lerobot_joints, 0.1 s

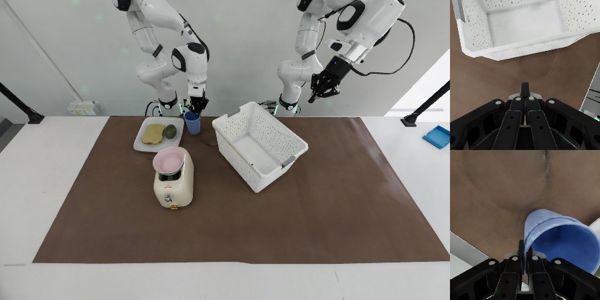R joints 32 -33 12 -157 0 125 1, 262 -173 105, 7 -7 -99, 68 -73 10, 5. L joints -12 -37 6 -132 -19 107 66, 405 318 321, 17 -38 -91, -91 -40 0, 1. Camera 992 -38 790, -59 1 -81, 1 100 1
{"right_j1.pos": 32.1, "right_j2.pos": -33.2, "right_j3.pos": 12.0, "right_j4.pos": -157.0, "right_j5.pos": -0.2, "right_j6.pos": 124.8, "right_j7.pos": 0.8, "right_grip.pos": 6, "left_j1.pos": -12.4, "left_j2.pos": -37.2, "left_j3.pos": 6.5, "left_j4.pos": -132.0, "left_j5.pos": -18.6, "left_j6.pos": 107.0, "left_j7.pos": 66.3, "left_grip.pos": 1}

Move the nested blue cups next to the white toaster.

{"right_j1.pos": 30.6, "right_j2.pos": -31.0, "right_j3.pos": 10.6, "right_j4.pos": -145.1, "right_j5.pos": -1.4, "right_j6.pos": 114.5, "right_j7.pos": -1.7, "right_grip.pos": 0, "left_j1.pos": -12.4, "left_j2.pos": -37.2, "left_j3.pos": 6.5, "left_j4.pos": -132.0, "left_j5.pos": -18.6, "left_j6.pos": 107.0, "left_j7.pos": 66.3, "left_grip.pos": 0}
